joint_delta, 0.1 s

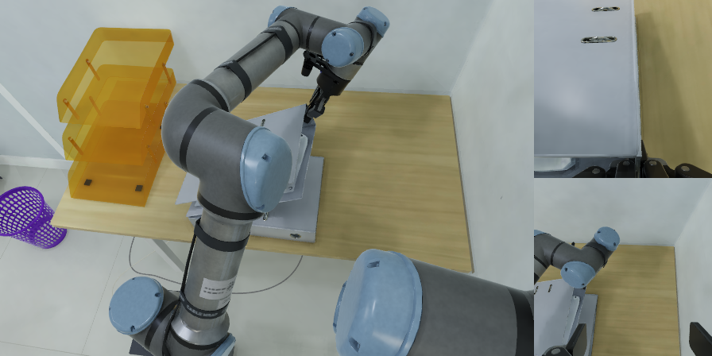R joints 77 -102 47 -61 -83 -13, 370 -224 708, 45 2 -89, 2 -100 -2, 88. L joints -116 -128 -62 -105 109 246, 550 -11 156, -21 47 -85, 96 -5 -27, 4. Camera -137 -51 979, 50 14 -85, 11 -99 -9

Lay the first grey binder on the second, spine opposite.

L482481490508520475496
